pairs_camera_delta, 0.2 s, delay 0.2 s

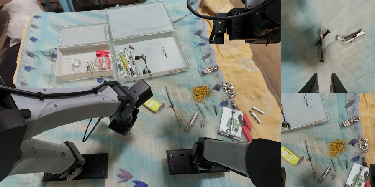R 239 -146 407, -2 1 100, 100 -1 2, 98. L -55 124 589, 0 47 88, 45 -79 42, 17. Camera 629, 2 -48 -88

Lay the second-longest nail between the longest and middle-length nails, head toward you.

R: position x=+0 y=+0 z=+0 | L: position x=-3 y=+13 z=+18 rotation rx=-0.9 ry=-1.0 rz=+0.8 grip=+1
